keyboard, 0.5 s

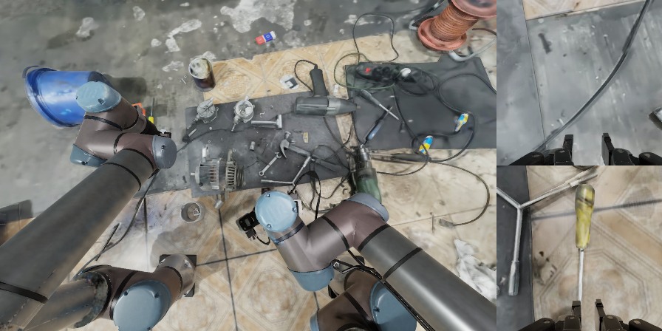R 51 641 -11, 0 100 0, 3 0 -100, 16. L -350 648 240, 0 100 0, -100 0 1, 31. Camera 739, -1 97 23, 100 1 0

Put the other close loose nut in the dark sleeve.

R> d43 f16 w3 x1 L> d99 f10 w27
